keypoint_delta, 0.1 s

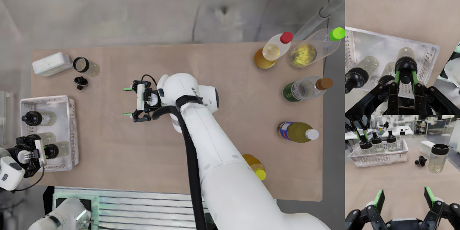R -285 772 59, -97 25 0, 0 0 100, 82. L -575 715 -128, 0 100 0, 24 0 -97, 22. Camera 852, -14 99 1, 99 14 0

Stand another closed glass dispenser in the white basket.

R486500522495497514504498505 L500500500495500522505500479
